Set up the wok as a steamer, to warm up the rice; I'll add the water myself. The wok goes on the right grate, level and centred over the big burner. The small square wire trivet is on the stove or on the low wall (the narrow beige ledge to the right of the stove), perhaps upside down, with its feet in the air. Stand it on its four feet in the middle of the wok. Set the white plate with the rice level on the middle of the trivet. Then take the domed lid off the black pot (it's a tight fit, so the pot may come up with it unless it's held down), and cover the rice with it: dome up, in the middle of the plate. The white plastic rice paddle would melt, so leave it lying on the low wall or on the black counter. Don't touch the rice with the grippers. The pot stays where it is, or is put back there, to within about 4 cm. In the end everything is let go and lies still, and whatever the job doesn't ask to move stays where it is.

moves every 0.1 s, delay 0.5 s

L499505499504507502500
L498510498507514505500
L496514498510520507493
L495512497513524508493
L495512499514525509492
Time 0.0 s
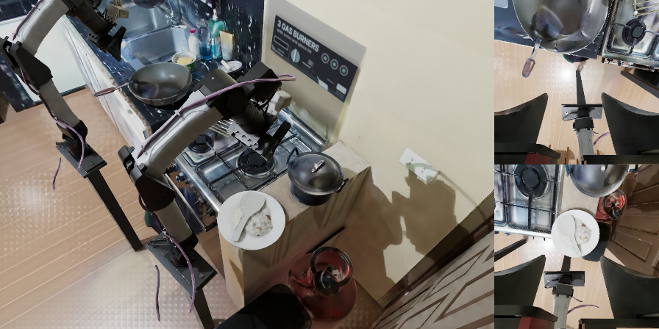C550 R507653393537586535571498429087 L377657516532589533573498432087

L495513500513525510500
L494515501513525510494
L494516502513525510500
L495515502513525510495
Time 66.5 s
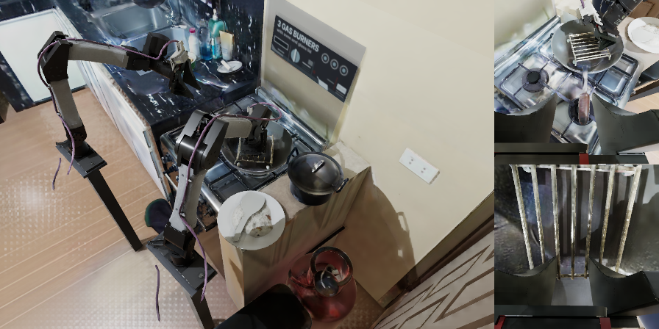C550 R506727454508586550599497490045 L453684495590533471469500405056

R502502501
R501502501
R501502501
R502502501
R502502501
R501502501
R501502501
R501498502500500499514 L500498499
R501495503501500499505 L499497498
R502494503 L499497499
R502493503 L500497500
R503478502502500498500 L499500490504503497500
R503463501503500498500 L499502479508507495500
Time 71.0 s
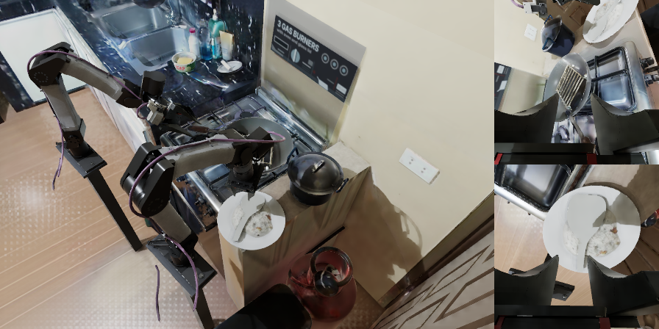C550 R496708393508597525594501466046 L455691450576524440444571457051

R494517469496500500500 L519515479512508492500
R498522477497499499500 L523514476514509490492
R500529482499497499500 L528511473515510487492
R498524485 L524509478512508489500
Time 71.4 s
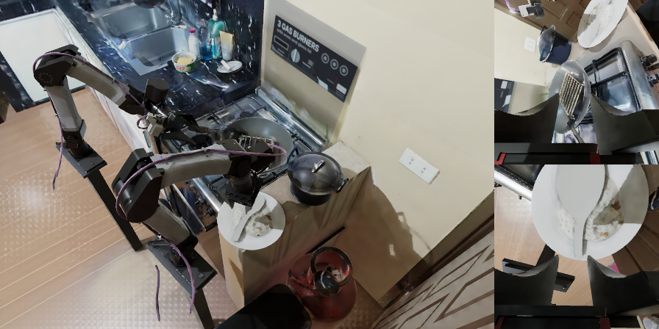C550 R494709382507598520592501461046 L457695444573525436446578469049

R497513490498497501500 L523512476513508489500
R500504496 L527512474514509488500
R501502498 L524511477512508490500
R501502498 L523516476513509490492
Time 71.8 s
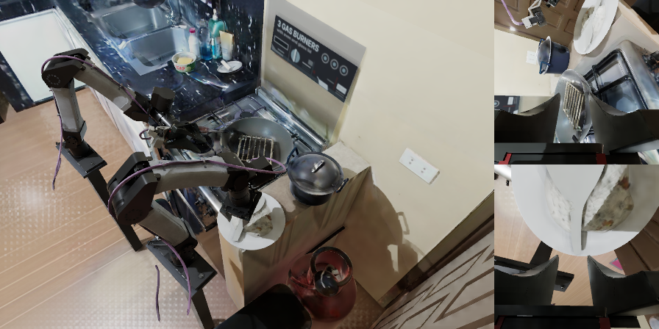C550 R492716374507598517591501460046 L461700436568527432450585484044

R501502498 L524519473515509489492
R500502497 L522518476513508491495
R501502497 L520524476512508492500
R500502497 L521527476511507492500
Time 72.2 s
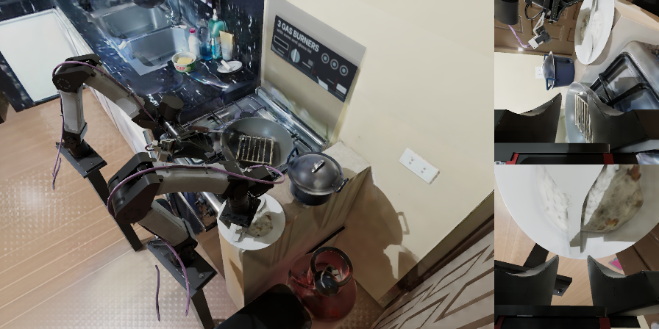C550 R492720371506599516592501461046 L467702427564529429460591500042

R500502498 L520529477510506493500
R500502498 L517536478508505495500
R500502497 L516536482506503496500
R500502497 L514531488504501498500
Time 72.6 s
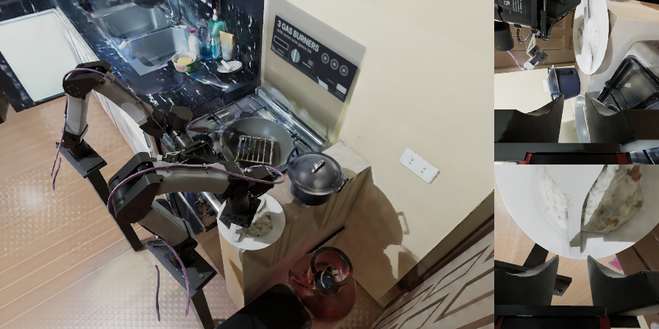C550 R492720371506599516592501461046 L472706419559532426469594516034

R500502497 L512530490
R500502498 L512525491
R500502498 L511525492
R500501498 L508525493
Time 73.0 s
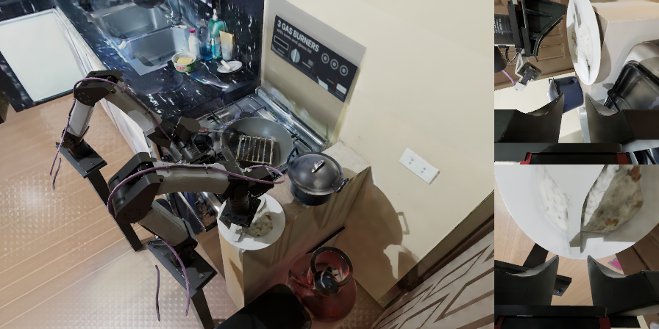C550 R492720371506599516592501461046 L478715411556535425478594527034

R501501498 L507523494
R501501498 L506517495
R500501498 L505513496
R500501498 L505511496
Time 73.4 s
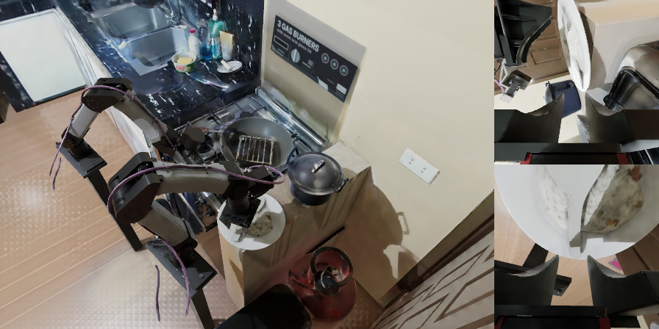C550 R492720371506599516592501462046 L480720409556535425479594529034

R501501498 L504511499
R501501498 L501512504
R500501498 L500510507500498502500
R500501498 L499511508500498503500
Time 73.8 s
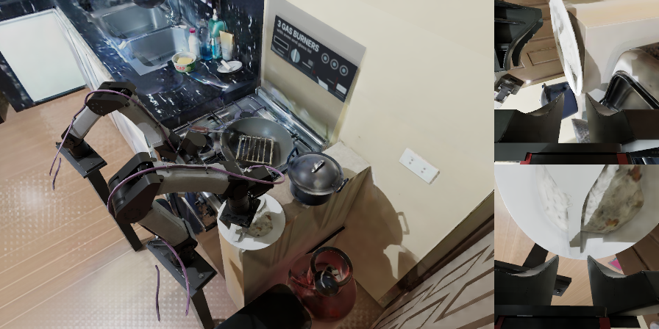C550 R492720371506599516592501462046 L481724408556536426479593529034

R501501498 L498512507500498503500
R501501498 L498511507500498503500
R501501498 L498512507500498503500
R500501498 L498512507500498503500
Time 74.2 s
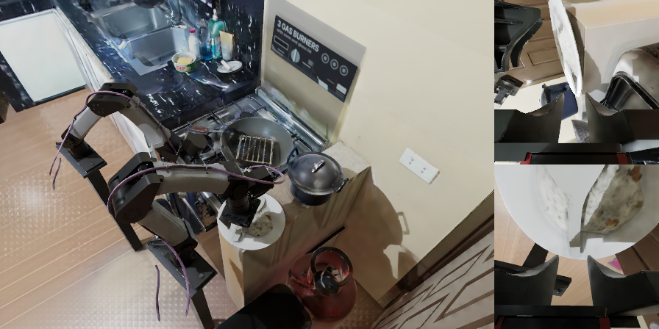C550 R492720371506599516592501462046 L481725407557536426480593529034

R500501498 L498512507500498503500
R500501498 L498512507500499503500
R500501498 L498512507500499503500
R500501498 L498512506500499503500
L497512505500499503500
L497512504500499503500
L497512504500499503500
L497511504500499503500
L497511504500499503500
L497511504500499503500
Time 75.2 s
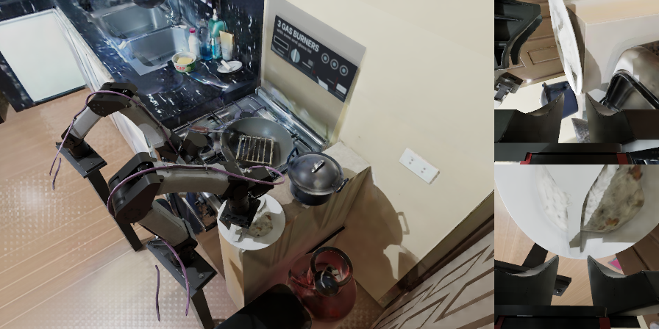C550 R491721371506599515592501462046 L482725408557535426480594529034

L498511504500499503500
L498511504500499503500
L498510504
L498510504
L498510504
L498510504
L498510504
L499509503
L499508502
L499507502
L499507502
L499507502
L499507502
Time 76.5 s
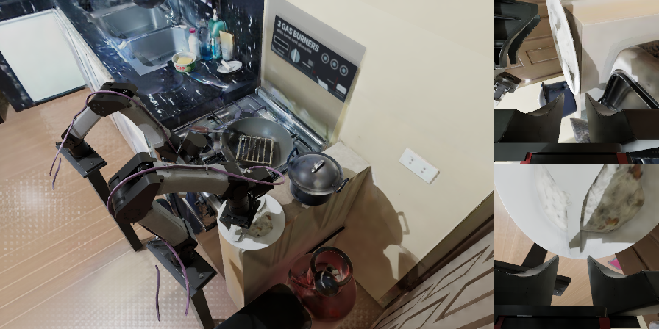C550 R492721371506599515592501462046 L481725409557536426479593529034

L499507502
L499506502
L499504502
L500502501
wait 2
R499507498500500500492
R498514497500500500492
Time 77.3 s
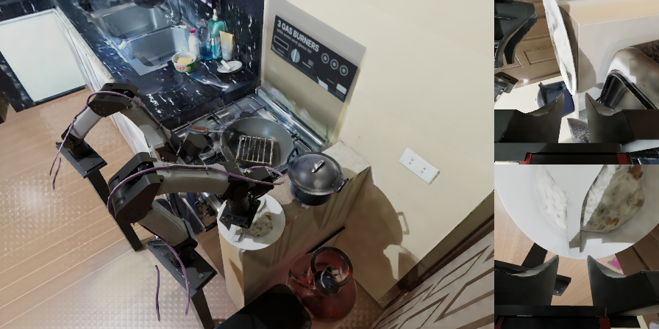C550 R492721371506599515592501462046 L481727409557537426478593529034

R496516496
R497514497499499502500
R498512499
R499509499
R498508499
R499508500
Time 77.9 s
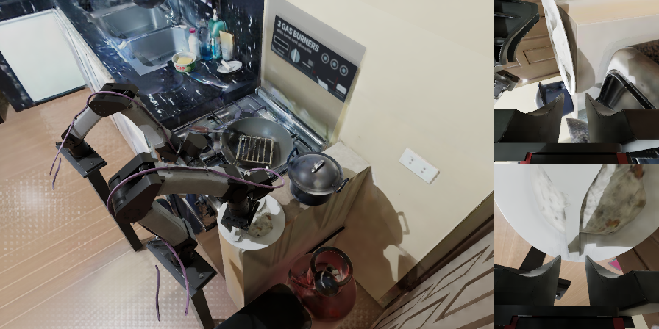C550 R492723370507599516592500461038 L481727409557537427477593529034

R498506500
R498504499
R500502501500499501500
R502500503
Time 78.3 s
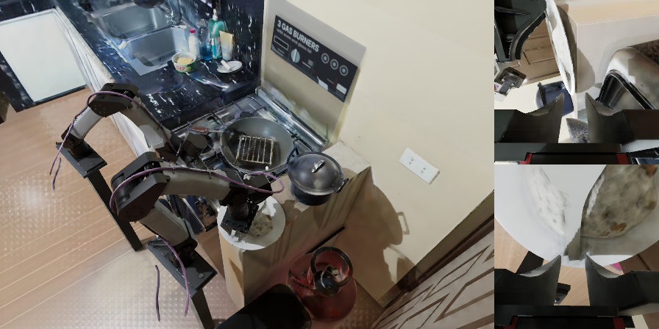C550 R491727370506599515592500462038 L481727409557537427477593529034

R502500503
R502500503
R502500503
R502500503
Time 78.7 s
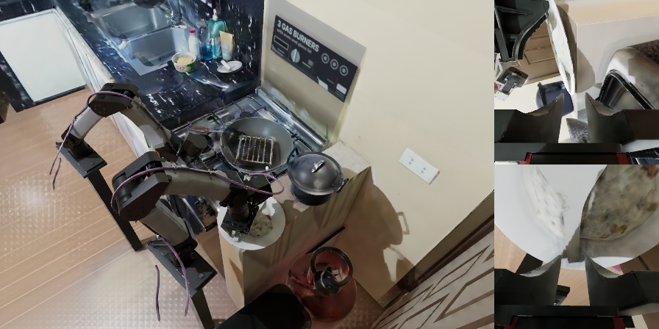C550 R491728370506599515592500462038 L481727409557537427477593529034

R502499503
R502499502
R502499502
R501499502
R502499502
R502499502
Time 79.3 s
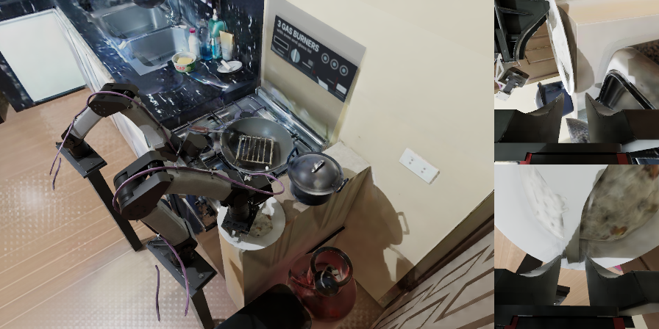C550 R492728370506599515592501462038 L481727409557537427477593529034

R502499502
R501499502
R501499502
R501499502
R501499502
R502497503501498498490 L500499501
R502496504501498498490
R502496502501499498467
R502497502501499498472
R502497502501499498483
R502497502501500498483
R502497502501500498483
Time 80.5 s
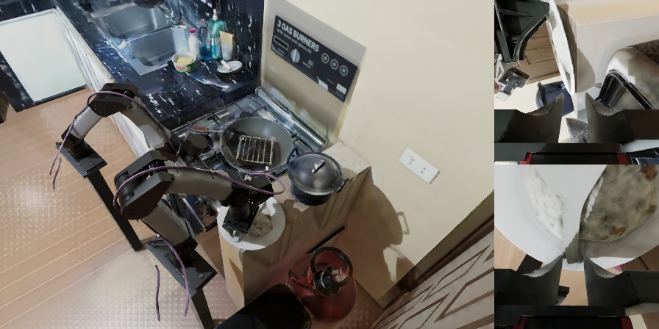C550 R492728370506599515593501462031 L481727409557537427477593529034

R505482502502501497490
R509467502502501496490
R512465503503501494490
R513462503504502493490
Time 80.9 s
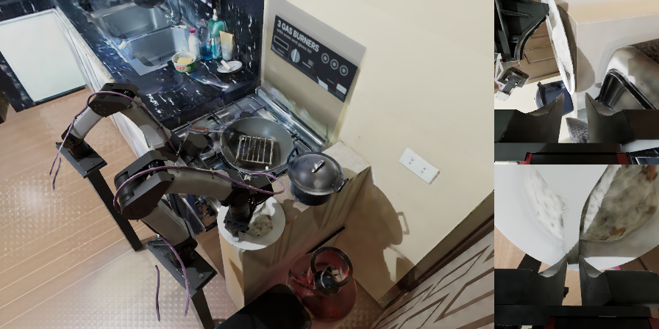C550 R492728370506599515593500463019 L481727410557537427477593529034

R507460499502504496490
R506454502502509496490 L501501494
R508450506503514495490 L503502487
R506463506503513495490 L503502488
R505469506502517497490 L509502480500499499495
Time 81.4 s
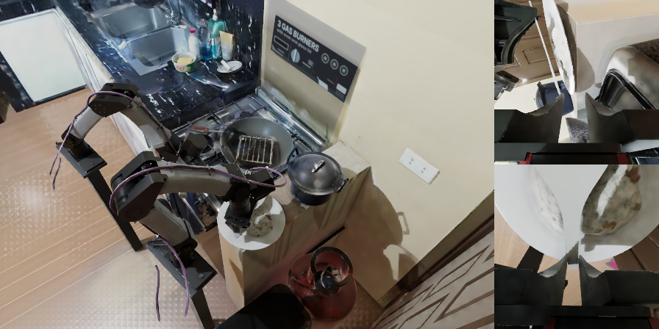C550 R493720371507598516593499463019 L481727410557537427477593529034

R502470506501520499490 L513501471499498498495
R503466508501523499490 L515502468499497498500
R504467508501524499490 L514504473499497499500
R503476506501520499490 L511502484499497499500
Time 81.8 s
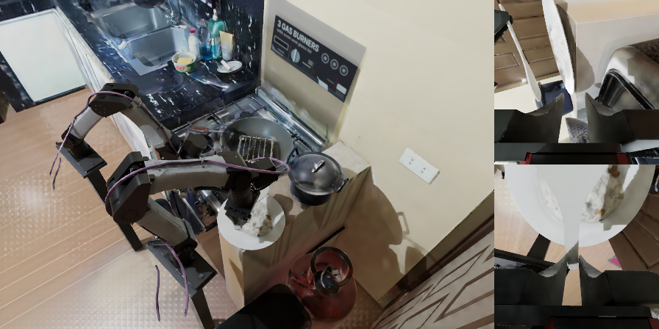C550 R494709371508598516591499458019 L481728409557537427477593529034

R502479505501518499490 L510500489499497499500
R501480503500517500490 L509499490
R502479503501515499490 L509499489
R502481503501514498490 L507500488
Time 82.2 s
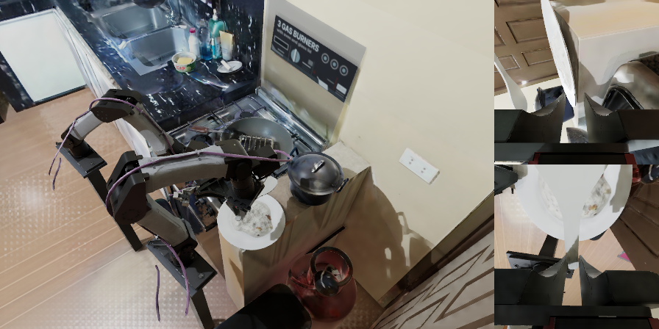C550 R495700373511598515583500444019 L484730402558537427477593529029

R501484503501511498490 L505500489
R500489502500508498490 L503500491
R500492501500506499490 L502499491
R498495499499505500490 L501500494
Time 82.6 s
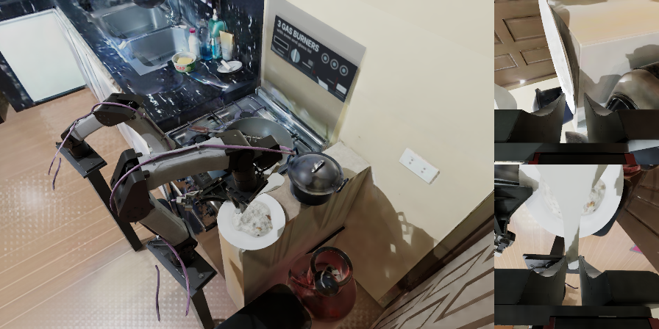C550 R496694374512598513573501432019 L487731400560536429476593528029

R498497498499504500490 L501500497500499500500
R497498497499504500490 L500501500
R496499497499503500490 L500501503500498501500
R496499497499503500490
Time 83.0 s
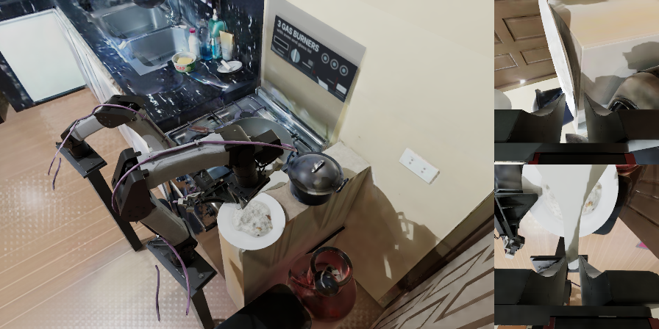C550 R496691375513598513568501426019 L488731399560536429476593528029

R496499497499503500490
R496499497499503500490
R496499497499503500490
R496499497 L498501499
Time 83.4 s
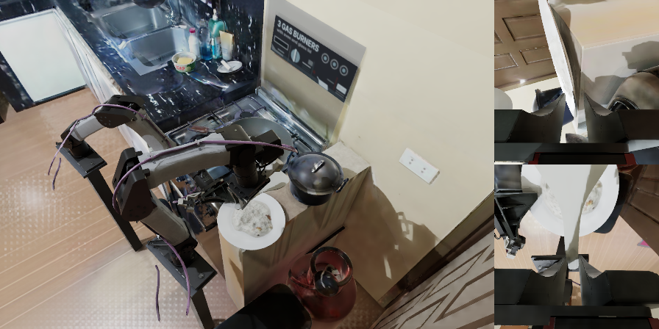C550 R496692375513598512567501426019 L488731399560536429476593527029

R497499498 L498501499
R497499499 L499499498
R497499499 L499498498
R497499499 L499498498
R498499499 L499498498
R498499499 L499498498
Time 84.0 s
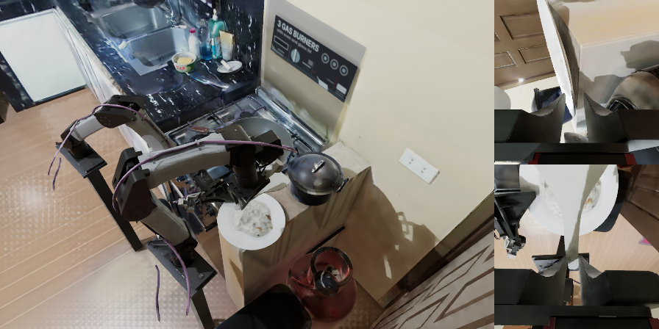C550 R496691374513599511565500424019 L488732400561537430475593527029

R498499499 L499498498
R498499499 L499498498
R498499499 L500498498
R498499499 L500498499
L500497499
L501497500
L501497500
L501497500
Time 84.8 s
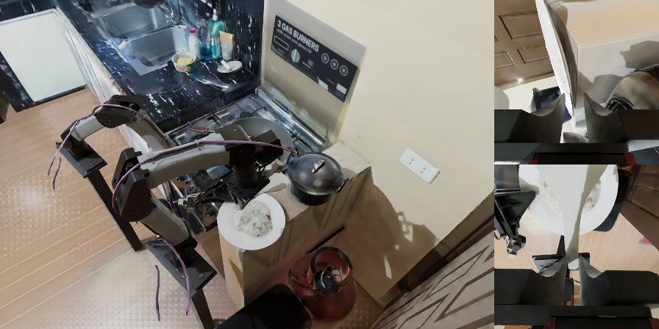C550 R496691374513599511565500424019 L488732400561537430475593527029

L501496499500500499491
L501496499500500499491
L501495499500500499485
L502494498500500499489
L502494498500500499484
L501497499500500500489
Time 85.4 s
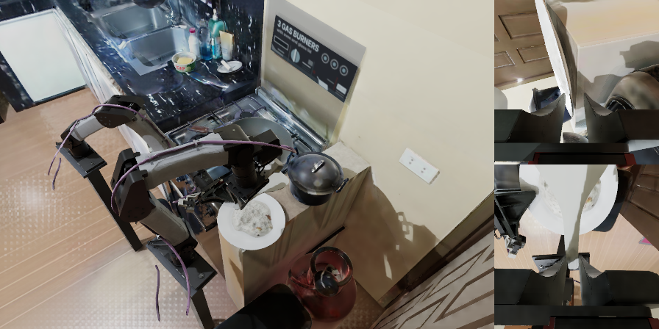C550 R495691374513598511565500424019 L488732400561537430475593527027

L501499499501500500492
L501498499501500500492
L501498499501500500492
hold
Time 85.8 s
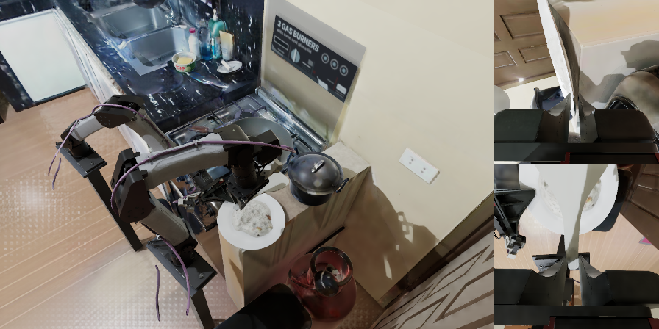C550 R495691374513599511565500424019 L488731400561536430476593527010

L501498499
L501498499
L501498499
L502497499
L501498499
L501498499
hold
R500501500 L497485503498500498492
R500501499500501501490 L493470506497500496492
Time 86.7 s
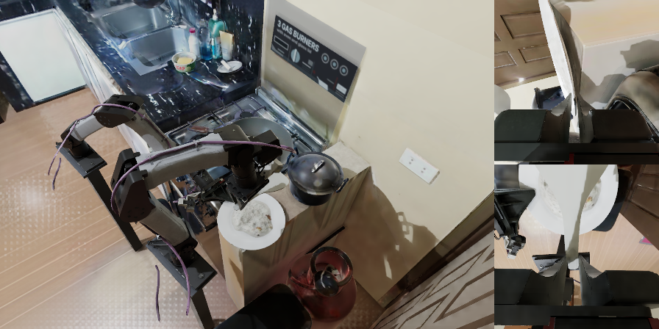C550 R495691374513599511565500424019 L488731400561537430475593527008

L492469507496500496492
L492462507495501495494
L493456508493501493495
L492443511492501491495
L494431513491501489495
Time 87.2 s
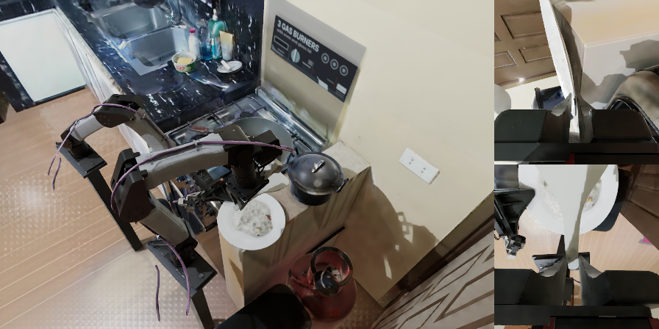C550 R495691374513599511565500424019 L488730400561536430475593527007

L493423518491499486495
L499425512492500485495
L499422515492499483495
L498427514493499484495
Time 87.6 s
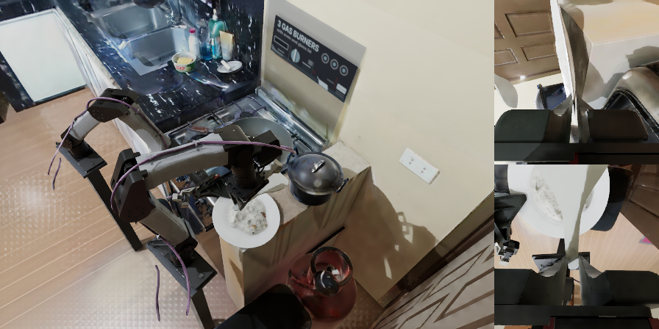C550 R495691374513599511565500424019 L483727402562536430473593525006

L493433524495496486495
L491437532496492486495
L490438538497490486495
L497442528497492486495
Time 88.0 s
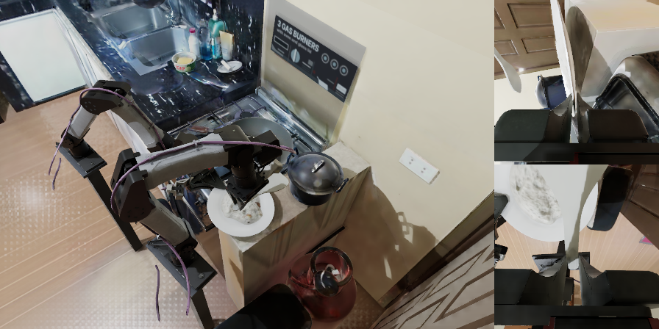C550 R495691374513599511565500424019 L479721408564534432472594520006

L501442530498490486495
L500443534499488486495
L498444538499486486495
L505443545499483486495
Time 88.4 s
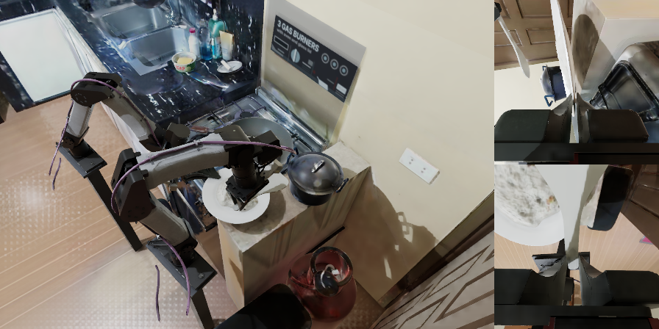C550 R495691374512599511565500424019 L473715416569533435471594517006

L510444548499480486495
L512447538499483486495
L519446535499483486495
L526444533499482486495
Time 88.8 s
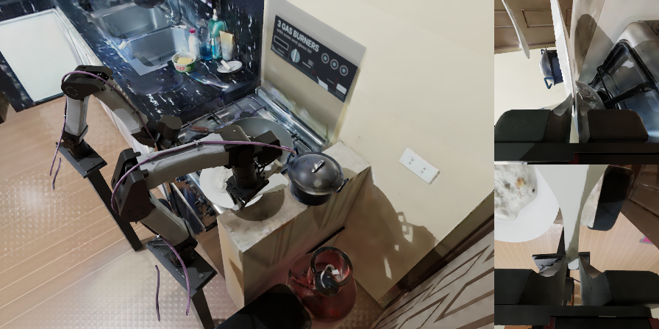C550 R495692374512599511565500424019 L470712425576533444469594514006

L529441530499484485495
L528437522499488482495
L532443527500485483495
L534454533500481487495
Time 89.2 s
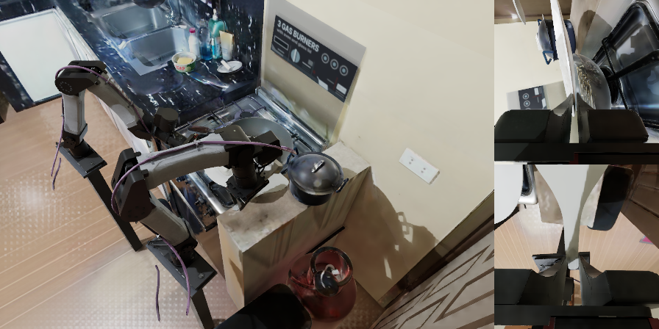C550 R495692374512599511565500424019 L470708438585533460468594510006

L531459528500484488495
R498509501 L531464535500481488495
R496518501499500501490 L533466540500478489495
R495518501 L530465532500483488495
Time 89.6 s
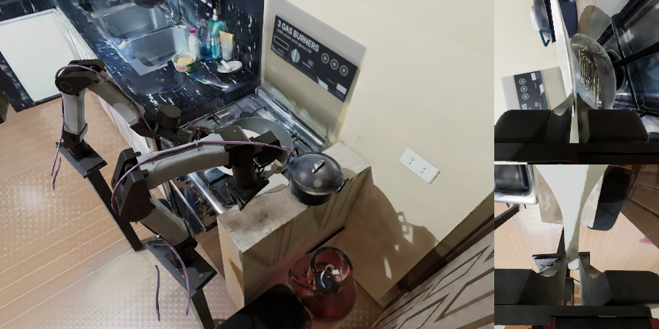C550 R495692374512599511565500424019 L474705445590533473467594506006

R494526502 L524473526500486487495
R496536505 L521481519500490487495
R494533504500500501490 L520483513500493488495
R492535503 L517484510500496490495
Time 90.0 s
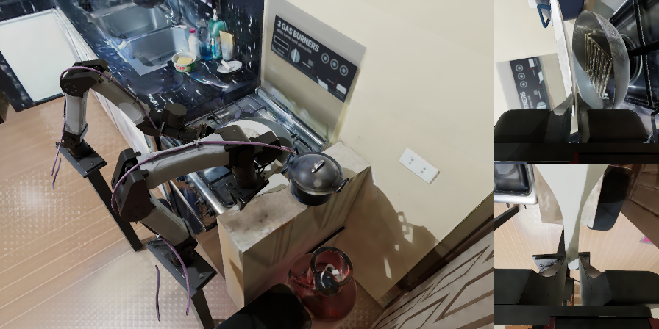C550 R495692374512599511564500423019 L480704452593534487467594503006

R495538505499501500490 L516481508500497490495
R492535504 L517474507500498488495
R492537503498501502490 L517474507500498489495
R494541503 L516476507500498491495
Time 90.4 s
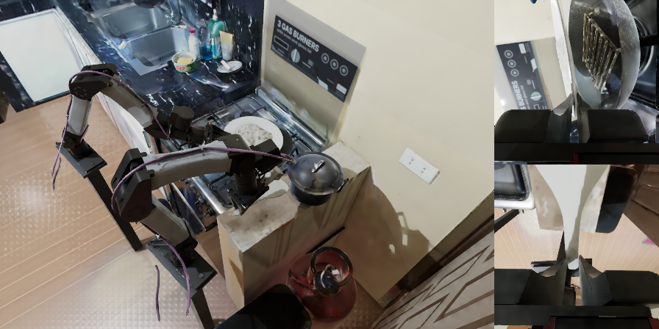C550 R495701375512599510563501423019 L484709458594534499466594500006

R492535501 L516474507500498491495
R490535500498501503490 L516476506500498492495
R493533502 L517477506499498492495
R492531501 L517477506499498492495
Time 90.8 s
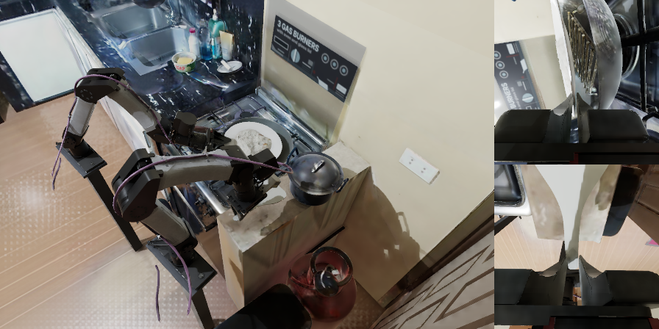C550 R495711377512599511562501422019 L484716458593537501463593500006

R491524498497500502490 L515484506500498493495
R493518498 L514490506500498495495
R494513498 L513490506500498495495
R494513498 L511489507500498495495
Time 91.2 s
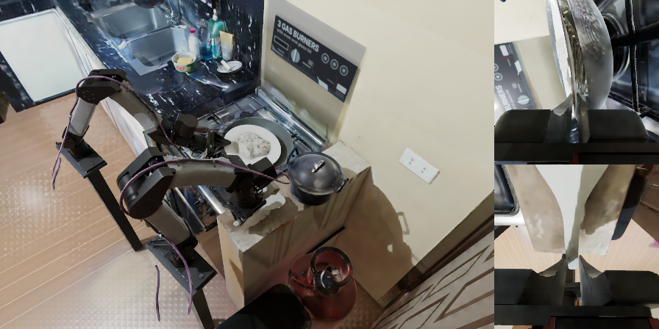C550 R495722378513599511561501421019 L484719459592540501460592499006

R494515498 L510489506500499495495
R494513498 L507489506501499495495
R493510497 L504489506501499496495
R497505499499499500490 L504489506501499496495
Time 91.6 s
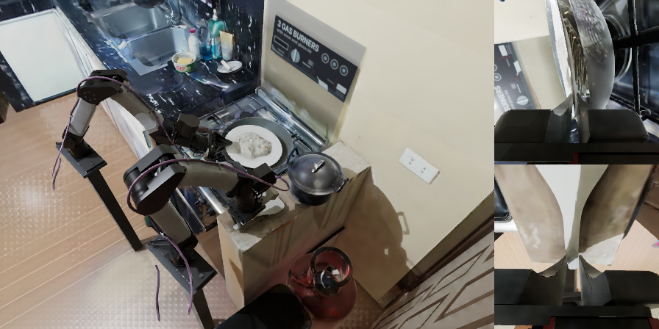C550 R494729378512599510560501420019 L485719458592540501460592499006

R499503501500499499490 L505489506501499496495
R501501502 L505489506501499496495
R502501502 L505489506501499496495
R502501502 L505489506501499496495
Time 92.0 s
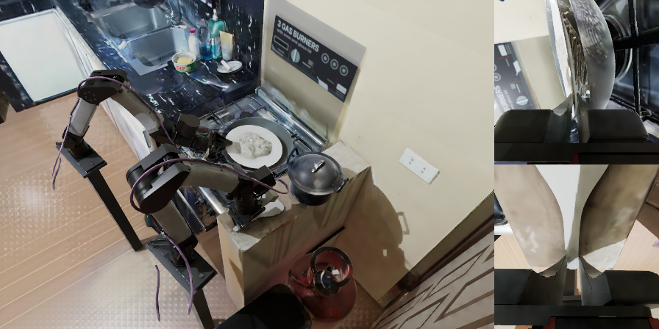C550 R494731378512599510560501420019 L485719458592540501460592498006

R502501503 L505489506501499496495
R502500503 L505489506501499496495
R502500503 L504490505500499496495
R502500503 L504490504500499496495
R502500503 L504490501500500496495
R502500503 L504490500500500496495
R502500502 L504490500500500496495
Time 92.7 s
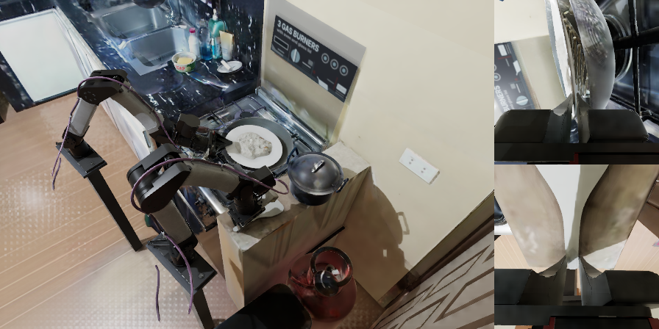C550 R494731378511599510560501420019 L485719459592540501460592498006

R502500502 L504490500500500496495
L504490500500500496495
L504490500500500496495
L504491500500500497495
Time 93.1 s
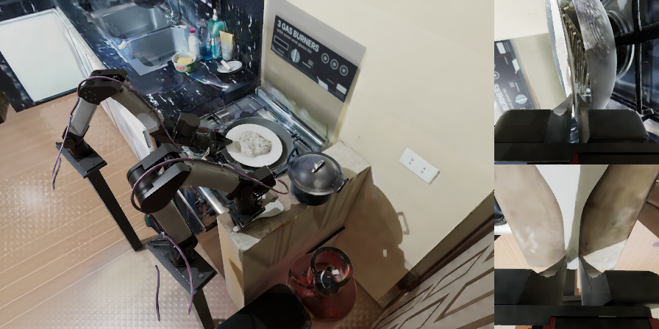C550 R494731378511599510560501420019 L485719460592540502460592498006

L503493500
L503494500
L503494500
L503494500
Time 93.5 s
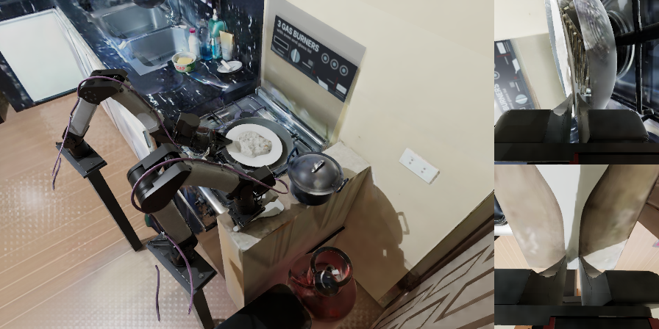C550 R494731379511599510560501420019 L485719460592540502460592498006

L503494500
L503494500
L503494500
L503494500
L503495500
L502494500
L502495500
R497502498500500499514 L504491499500500499514
R494505497500500500506 L505488499
R493504496500500501512 L504489499500500501508
R491504494499500502505 L498497499500500504500
R495490497500500500505 L496499499500500506500
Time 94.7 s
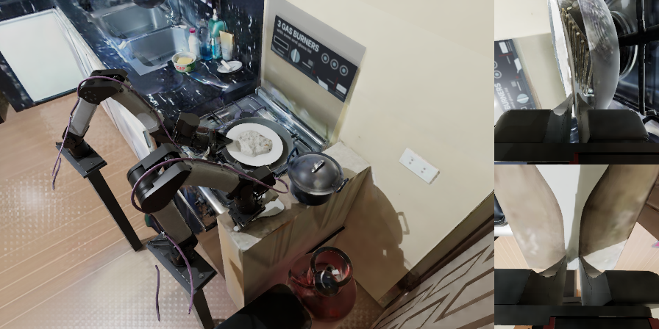C550 R494731379512599510560501420019 L485718460592539502461592498006

R500476500501500499500 L496496499499500507500
R507463504502500496500 L497493499499500507500
R512469508503500495500 L498489499499500504500
R509467506503500496500 L498490499499500505500
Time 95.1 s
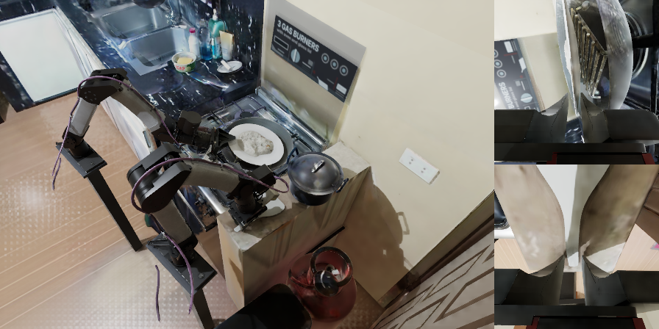C550 R495731380514598511561500421029 L487715460593538502462593498018

R503464502 L497494500498500508500
R505463502 L497495500498500508500
R518465509504500495500 L497497500498500508504
R524470511504499496500 L496499499498500509500
